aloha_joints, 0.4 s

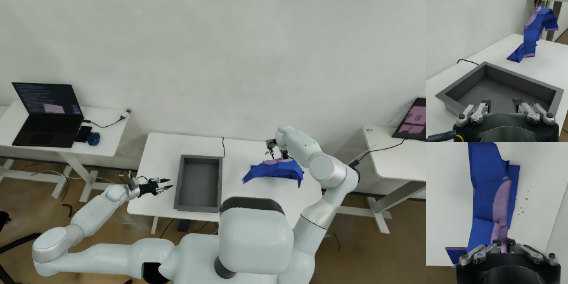R joints 66 69 -130 77 48 -16 -51, 604 -324 283, 17 -22 -96, 98 13 14, 11. L joints 28 4 38 -103 -65 -10 35, 423 291 230, 49 -71 -50, -82 -57 0, 38. Camera -105 45 1452, 56 2 -83, 8 -100 2
[0.482, 0.069, 0.665, -1.801, -1.127, -0.181, 0.619, 0.42, 1.152, 1.200, -2.269, 1.344, 0.835, -0.271, -0.891, 0.13]

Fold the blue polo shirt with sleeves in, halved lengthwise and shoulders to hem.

[0.482, 0.069, 0.665, -1.801, -1.127, -0.181, 0.619, 0.41, 1.318, 1.130, -2.253, 1.493, 0.824, -0.302, -1.001, 0.00]
